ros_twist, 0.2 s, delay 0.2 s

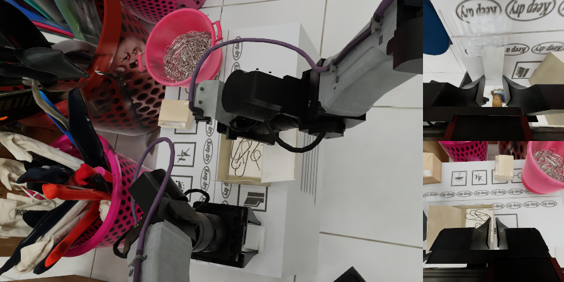R 325 98 42, 61 59 -53, 70 -72 1, 11. L 178 216 14, 4 5 -100, 68 -73 -1, 42. Camera 0 5 697, 46 20 -86, -55 -70 -46

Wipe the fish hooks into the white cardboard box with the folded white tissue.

right_twist: {linear: {x: 0.003, y: -0.002, z: 0.006}, angular: {x: 0.02, y: 0.01, z: 0.01}}
right_gripper: {position: 0.032}
left_twist: {linear: {x: -0.005, y: 0.004, z: 0.000}, angular: {x: 0.01, y: -0.02, z: 0.00}}
left_gripper: {position: 0.062}
